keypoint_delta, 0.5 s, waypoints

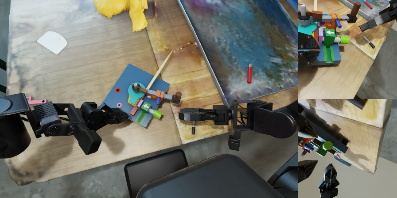R 126 607 142, -96 27 9, -28 -84 -46, 46. L -92 591 132, 66 73 20, -40 56 -72, 2. Camera 709, 0 95 32, 100 0 0

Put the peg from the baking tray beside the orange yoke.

R536479535547559507509565513 L500500501501499500501499500
